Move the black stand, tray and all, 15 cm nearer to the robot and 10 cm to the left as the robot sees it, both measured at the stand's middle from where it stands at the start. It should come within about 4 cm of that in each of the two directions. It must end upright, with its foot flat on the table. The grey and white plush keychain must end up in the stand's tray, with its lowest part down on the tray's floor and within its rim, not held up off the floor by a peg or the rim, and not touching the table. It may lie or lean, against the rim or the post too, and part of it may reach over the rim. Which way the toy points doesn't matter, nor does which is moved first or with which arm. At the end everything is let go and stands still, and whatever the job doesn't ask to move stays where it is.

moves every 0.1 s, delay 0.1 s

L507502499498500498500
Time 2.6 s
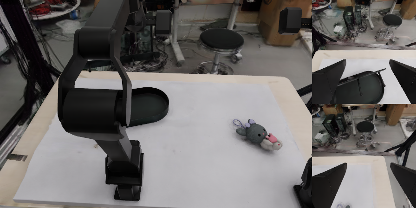C543 R604568396504565576600502494087 L489572401506567574600499494086

L514504498496499496500
L531508495492498492500
L544510493489497490500
L556514487485496489500
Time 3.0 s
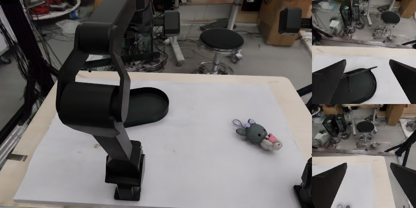C543 R604568396503565576600502494086 L501575399510573567599489496086

L561516483484495489500
L561517478484493492500
L560518476485493494500
L558517473487492497500
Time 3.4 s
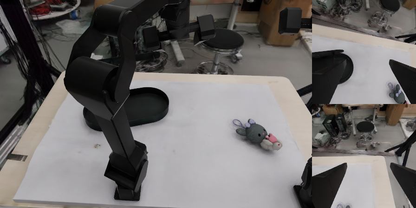C543 R604568396503565576600502494086 L525582391513585551598480509086

L557519471487492499500
L555521469489491501500
L553522468491491502500
L551524465494491503500
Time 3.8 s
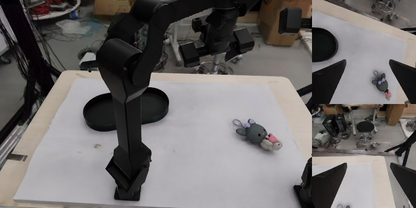C543 R604568396503565576600502494086 L548590378507592539596483523086

L550524463495491503500
L546529462497492504500
L544531462498492505500
L539536461500493505500
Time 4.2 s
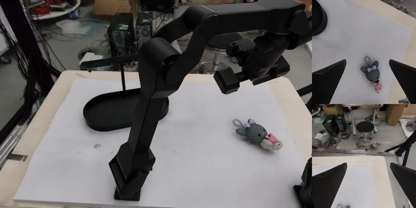C543 R604568396503565576600502494086 L567601363496593536594491534086

L535540462502494504500
L524540470502496502500
L516539478502497501500
L506529490
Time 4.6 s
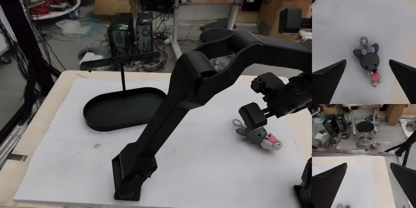C543 R604568396503565576600502494086 L576617351489592538592494540086

L502520496
L500508500
L500503501
hold
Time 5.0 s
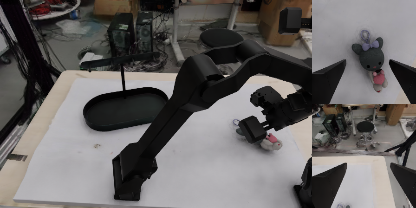C543 R604568396503565576600502494086 L577622349489592538591494541086

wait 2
L505505503
L510510506500502500500
L511522509
L508530509
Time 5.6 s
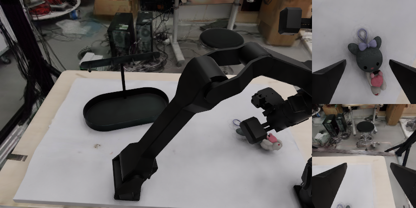C543 R604568396503565576600502494086 L579626351490592539592494539086

L504527506499500500483
L501519504499501500483
L500509502500501500460
L500504501500500500473
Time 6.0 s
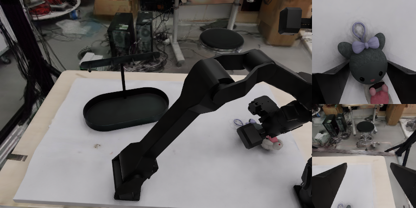C543 R604568396503565576600502494086 L579635353489592538592495538058

L500495499501500499478
L505491500501500496488
L502495500500499498488
L500498500500499500488
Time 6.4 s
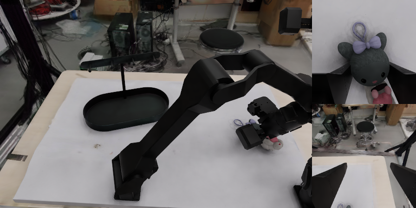C543 R604568396503565576600502494086 L580634353490592538592494538048

hold
hold
hold
hold
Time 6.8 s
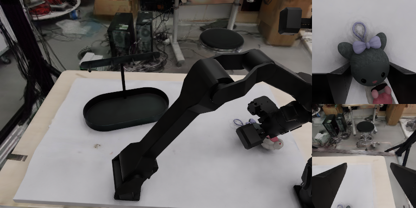C543 R604568396503565576600502494086 L579634352489592538592495539048

L502495502
L503490504501500499490
L494474510501499498490
L484461516500498498490
L468458525501496498490
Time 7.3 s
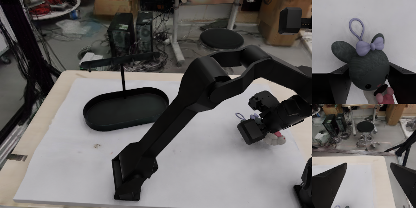C543 R604568396503565576600502494086 L578625356491592538591492540038

L458464531501494498500
L449475532502493498500
L444481531502493498500
L439488525502493499506
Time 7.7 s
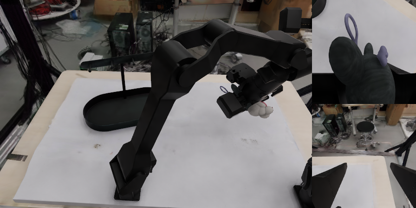C543 R604568396503565576600502494086 L559613368490592539587489548039

L439491523503493498500
L437495518503493498500
L435497515503493498500
L434500511504492499500
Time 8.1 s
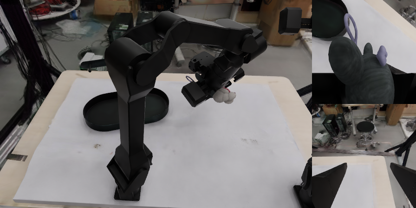C543 R604568396503565576600502494086 L534610376489590541581484556036

L434502507505491499500
L434504502505491500500
L433506499505491501500
L436508494505490501500
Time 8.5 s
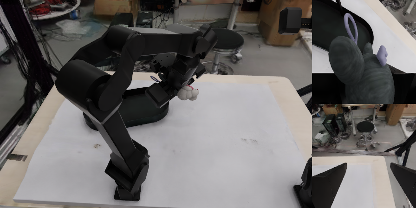C543 R604568396503565576600502494086 L507611377484588546573479565036

L439510492506490502500
L448510490505491502500
L455509489505492503500
L460508490505493503500
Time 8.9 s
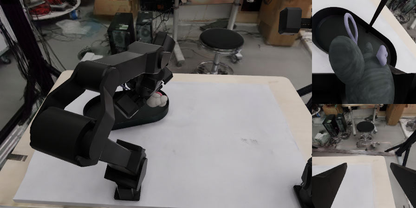C543 R604568396503565576600502494086 L486615373476584549565476572036

L462509490504493504500
L472508495503494503500
L483507498502496502500
L493504500
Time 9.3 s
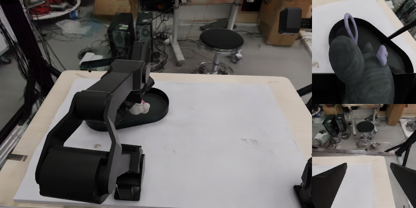C543 R604568396503565576600502494086 L475618370469580551560475576036

L498501500
hold
hold
L494503503501500502500
L488505507501499504500
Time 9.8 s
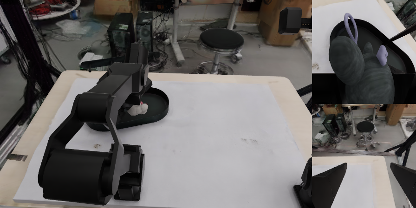C543 R604568396503565576600502494086 L474619370468580551560475576036

L476512513501499507500
L468516519502498510500
L470519518502498509500
L478517516501499507500
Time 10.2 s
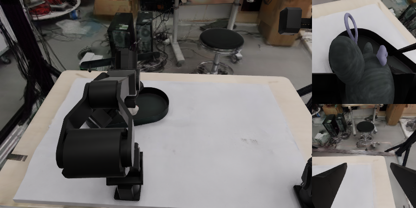C543 R604568396503565576600502494086 L463625377459574553561480577036

L485513511500499505500
L490509508500500503500
L495504504500500502534
L498503501500500500534
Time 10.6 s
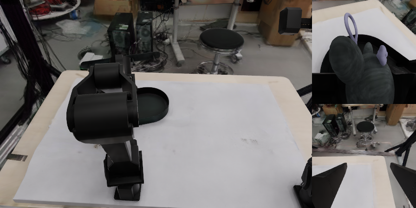C543 R604568396503565576600502494086 L459629380455572552561482577049

L501502500500500500521
hold
hold
hold
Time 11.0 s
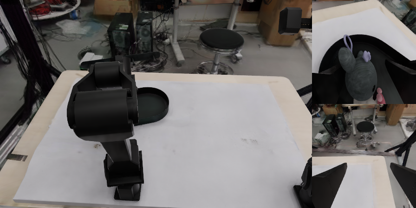C543 R604568396503565576600502494086 L459629380455572553561482577070

hold
hold
L502496495499501500508
L504492491499502500508
L509485483498504500512
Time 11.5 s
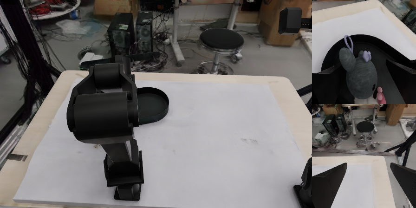C543 R604568396503565576600502494086 L459628378455573552562483577079

L513478479497507500507
L515472480495509500500
L517467485495511501500
L519460491493514501500
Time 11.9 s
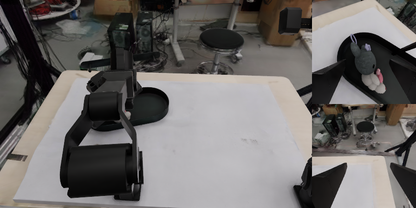C543 R604568396503565576600502494086 L465617371461576553570487570086

L520454494492517501500
L520446498490521501500
L521442501488523501500
L518445512488524501500
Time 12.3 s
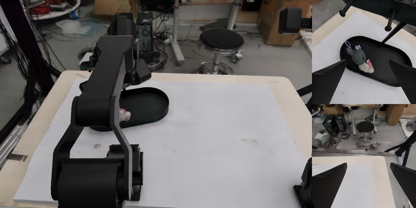C543 R604568396503565576600502494086 L473597371476583550587496549086

L516451522489524501500
L511468531493517500500
L507482534497510500500
L503494527
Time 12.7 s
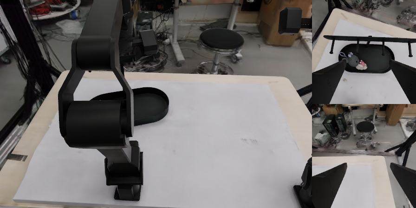C543 R604568396503565576600502494086 L477583382487588545596500528086

L501497518
L501500508
L500500503
hold
